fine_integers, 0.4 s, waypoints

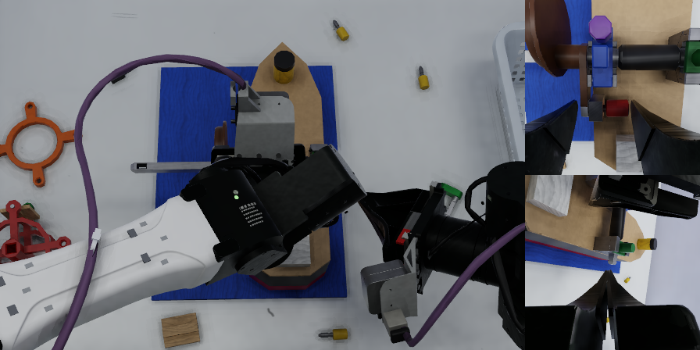R 255 -114 149, 33 85 -40, 54 18 82, 0. L 270 8 111, 65 4 -76, 4 -100 -1, 53. Camera 4 4 860, 37 0 -93, 2 -100 1
25538,-11429,14905,-10401,-23802,-16926,0,26961,782,11119,-29243,-608,-10797,5297

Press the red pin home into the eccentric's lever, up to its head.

25536,-11429,14898,-10499,-23808,-16879,0,26965,582,11119,-29328,-553,-10710,3581
